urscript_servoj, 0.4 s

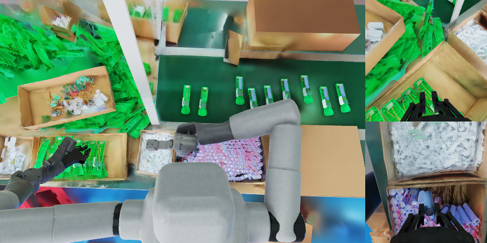R joints 94 8 -114 -108 111 58 -22, 236 60 137, -2 12 -99, 100 -4 -2, 17. L joints -8 123 76 -110 -77 -33 -27, 246 447 176, 59 -41 -70, -58 -82 0, 12. Camera 62 32 1210, 29 1 -96, 3 -100 0
servoj([1.6447, 0.1363, -1.9843, -1.8852, 1.9458, 1.0098, -0.3804]) # right
rq_move(195) # right
servoj([-0.1351, 2.1402, 1.3292, -1.9203, -1.3390, -0.5688, -0.4635]) # left
rq_move(213) # left

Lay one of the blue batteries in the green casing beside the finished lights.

servoj([1.7133, 0.4013, -2.0265, -2.0768, 2.1393, 0.6993, -0.6838]) # right
rq_move(255) # right
rq_move(214) # left
